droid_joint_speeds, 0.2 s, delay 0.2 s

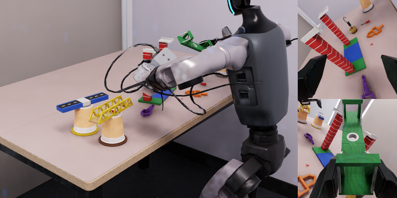R joints -17 -74 37 17 62 -63 46, 263 -180 161, 49 87 5, 74 -44 51, 36. L joints -16 93 -32 -4 -46 -48 -39, 238 121 147, 30 -92 -24, -82 -12 -56, 81. Camera -489 1169 564, 55 -75 -37, -80 -60 1

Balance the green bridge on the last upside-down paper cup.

[0.92, -0.71, -0.42, -0.51, 1.34, 0.59, -0.02, 0.70, 0.02, 0.02, 0.01, -0.02, 0.00, 0.00, 0.02, 0.00]
